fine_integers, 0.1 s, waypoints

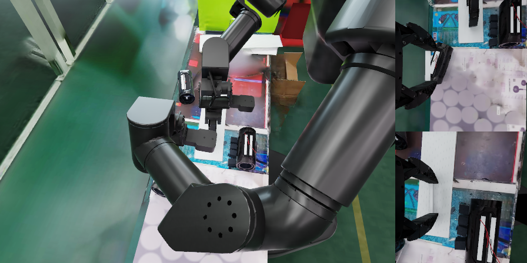R 234 -24 11, 0 1 -100, -8 100 1, 79. L 342 177 108, 1 -1 -100, 2 100 -1, 79. Camera 213 518 828, 8 -55 -83, -99 -12 -1
23399,-2447,1087,-1260,31346,103,7913,34165,17710,10843,294,31363,-91,7877

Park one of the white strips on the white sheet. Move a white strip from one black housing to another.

23395,-2488,790,-1419,31340,-29,9158,34144,17695,10823,301,31367,-104,6802
